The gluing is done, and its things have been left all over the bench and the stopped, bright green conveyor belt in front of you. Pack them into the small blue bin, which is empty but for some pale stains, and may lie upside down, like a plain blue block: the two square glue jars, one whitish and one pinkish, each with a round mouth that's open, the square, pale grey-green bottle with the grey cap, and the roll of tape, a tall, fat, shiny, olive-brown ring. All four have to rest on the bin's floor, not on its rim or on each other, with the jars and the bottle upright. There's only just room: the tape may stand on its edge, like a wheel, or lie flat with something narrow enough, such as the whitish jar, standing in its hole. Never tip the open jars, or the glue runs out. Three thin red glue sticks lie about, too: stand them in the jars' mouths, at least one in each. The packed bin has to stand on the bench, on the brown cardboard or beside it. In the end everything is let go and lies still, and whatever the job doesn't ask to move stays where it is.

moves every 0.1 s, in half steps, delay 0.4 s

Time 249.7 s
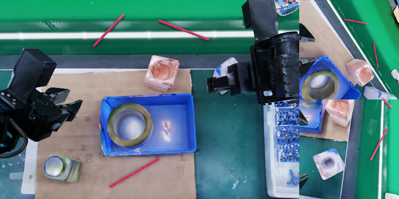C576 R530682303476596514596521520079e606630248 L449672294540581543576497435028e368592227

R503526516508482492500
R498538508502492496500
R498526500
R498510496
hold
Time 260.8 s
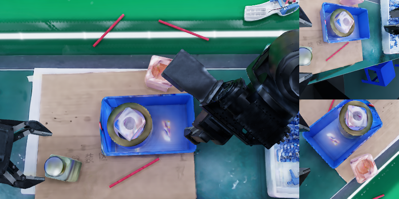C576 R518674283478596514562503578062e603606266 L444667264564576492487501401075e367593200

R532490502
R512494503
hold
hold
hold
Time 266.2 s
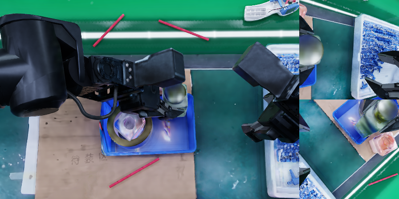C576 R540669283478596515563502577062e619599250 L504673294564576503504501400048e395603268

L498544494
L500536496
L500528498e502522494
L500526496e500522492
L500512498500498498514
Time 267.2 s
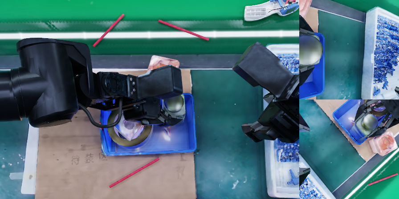C576 R540669283478596515563502577062e619599250 L504689293565576503505501400053e397612267

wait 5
L500474500
L498448500
L498422506
L496412506
R483504513500514498526 L480428507
R463508524500528498526 L462450508
R436514538500544500518 L422474505
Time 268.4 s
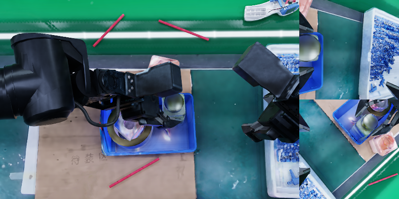C576 R540669283478596515563502577062e619599250 L503683292564577502505499400058e395609266

R421518549498556500505 L392484504e425486416
R411524549496560500500 L372494504e422488398
R407526550496562500500 L372494502
R403526548496562500500 L378494501
R403526548496562500500 L384496501
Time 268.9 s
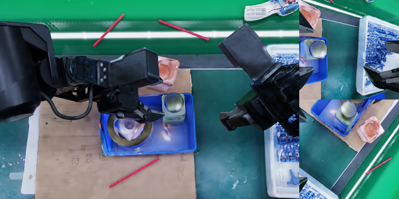C576 R531670291484596523582500557088e613602257 L492670293565576503504500400058e386601259

R406524544496558500500 L412496503
R412522541498554500500e395520546 L436498504
R430532532498542500500e410504537 L470498502
R448538529500530498500 L488500503
R471544518500518498500
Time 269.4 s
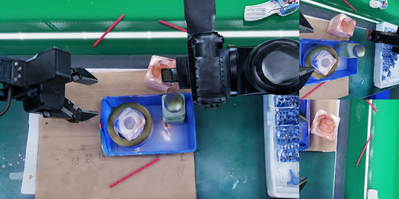C576 R510674307500596527600500501088e593613271 L461668293565576503504500400058e371597236

R484548503500506500500
R496534496e490492507
R500514496e494484508
R500498504
hold
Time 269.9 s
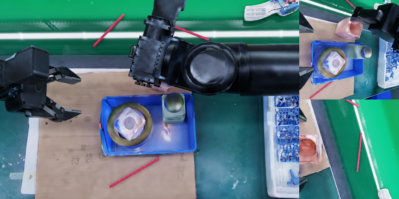C576 R496682315508596526596500471088e574617278 L456668293565576503505500400058e369596231

hold
hold
hold
hold
hold
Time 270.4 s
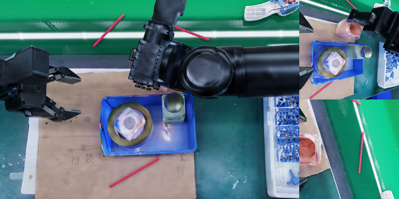C576 R496685314508596526596500471088e573617278 L456668294565576503505500400058e369596231

R498518494498502500500
R497534490
R499546490
R502546494e488494505
R502528498e490486509
R504504504
R500496504
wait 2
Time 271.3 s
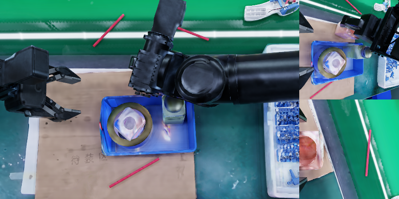C576 R496694313508597524595500470088e572618278 L456668294565576503505501400058e369596231

R500500500498500500460
R500500500498500500460
R500498502500500500469
R498498500500500500488
R498500500500500500489
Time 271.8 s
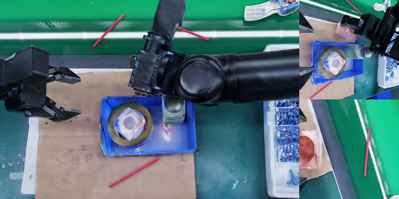C576 R496694313508597524595500470083e571617279 L456668294565576503505500400058e369596231

R500500500500500500489
R500500502500500500489
R500476500
R502452500
R502416492502496502490
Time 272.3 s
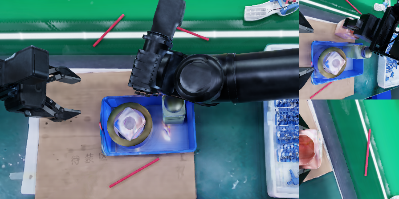C576 R496694313508597524595499470058e571616279 L456668294565576503505500400058e369596231

R503392486502494502490e523432515
R503376480502494502490e523420517
R507370484504492500490
R504374474502490500490
R506376466502488500490
R509388453504484502490
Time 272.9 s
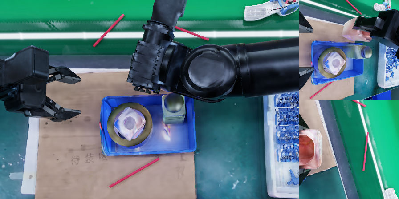C576 R496677310507597523596499472058e575608280 L456668294565576503505500400058e369596231

R513400445506482502490
R516438431504478500490e527430486
R516466427504476500490e523448487
R518512429502480500490
R514544435500482500490
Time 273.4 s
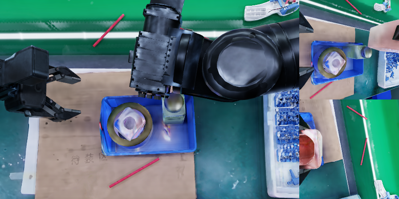C576 R498648299505597524599500483058e581589281 L456668294565576503505500400058e369596231

R513588445498486498490
R512616459498490498490e484522509
R510622467494494496490e475520512
R511610483496498494490
R508584494
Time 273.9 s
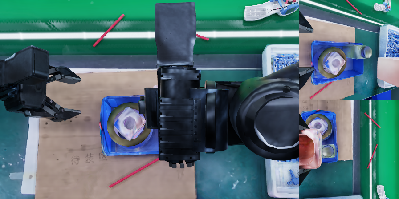C576 R501647283499596528600501501058e585582279 L456668294565576503505500400058e369596231

R507566490
R502534494e486502505
R502514494e490492503
hold
hold
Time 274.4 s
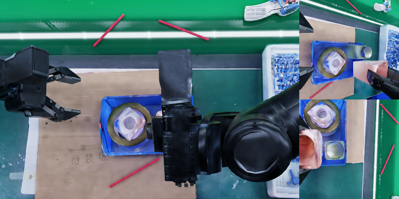C576 R502672279499597526600500505058e581588282 L456668294565576503505500400058e369596231

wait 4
R502514500502500502490
R504528500
R506540494
R502542496
R500548498e482518505
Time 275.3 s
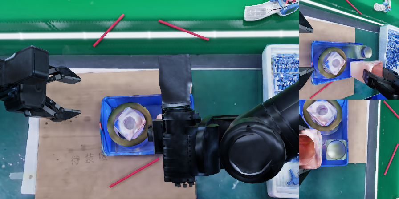C576 R502675279499597526600500504058e579589282 L456668294565576503505500400058e369596231

R502554498e482522503
R504546498
R502538496
R500530498
R500528498
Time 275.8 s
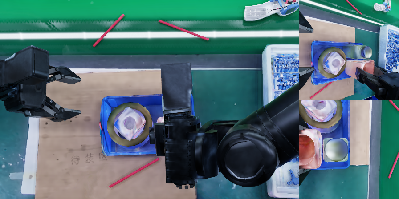C576 R502684279498596526600501504058e577593283 L456668294565576503505500400058e369596231

R500516498500500500514
R500508498500500500513
R500502498500500500510
hold
hold
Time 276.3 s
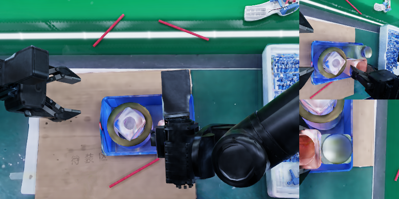C576 R502692278499596526600500504059e574597283 L456668294565576503505500400058e369596231

hold
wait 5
R502476500 L509496475502492494476
R502452498 L517494453505482486476
R516430503 L527512412505474478484
R536422504 L533530388504466472500
